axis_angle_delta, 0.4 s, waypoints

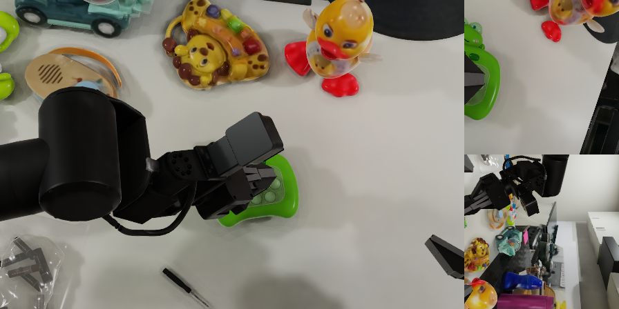R 354 -224 254, 42 90 -9, 90 -43 0, 106. L 388 -34 86, 32 -56 -76, -87 -50 0, 0. Camera 150 -26 954, 29 4 -96, 13 -99 0

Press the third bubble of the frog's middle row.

right position: 0.0 0.0 0.0; rotation: 0.27 -0.90 0.34 0.1; gripper: 10.6
left position: -0.1 -0.1 -1.9; rotation: 0.25 0.95 -0.17 0.3
